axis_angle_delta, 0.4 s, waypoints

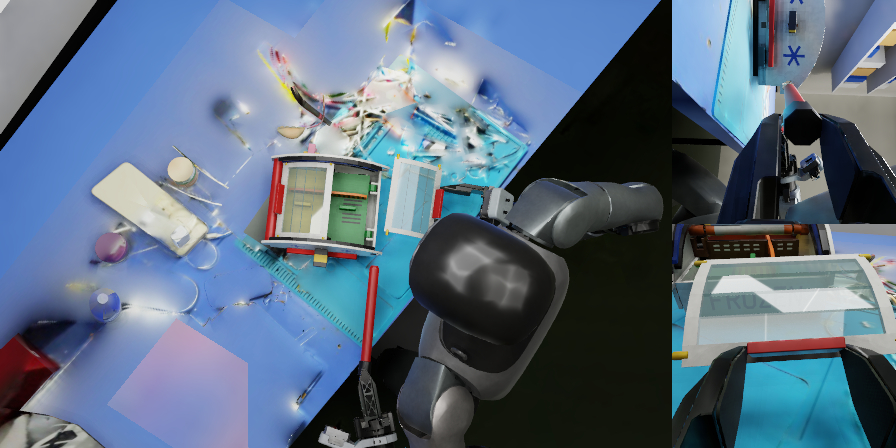R 110 -148 46, 92 36 -13, 36 -93 -1, 50. L 70 161 60, 69 -72 -1, 1 0 100, 20. Camera 130 154 1206, 10 -15 -98, -84 -55 0

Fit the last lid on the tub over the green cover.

right position: -0.7 2.2 0.6; rotation: 0.62 -0.19 0.76 3.8; gripper: 0.7
left position: 0.1 0.0 0.0; rotation: 0.69 -0.25 -0.68 0.6; gripper: 0.0
